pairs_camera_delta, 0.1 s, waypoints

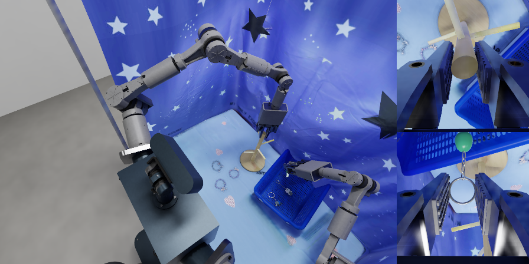R 419 153 1008, -23 2 97, -91 34 -22, 22. L 308 12 1033, 0 58 82, 100 6 -4, 19. Camera 1117, 0 -58 -82

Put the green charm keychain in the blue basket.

R: position x=+49 y=+40 z=+21 rotation rx=-13.9 ry=+3.8 rz=-7.2 grip=-4 | L: position x=-2 y=+1 z=+1 rotation rx=+0.2 ry=-0.1 rz=+0.2 grip=-6
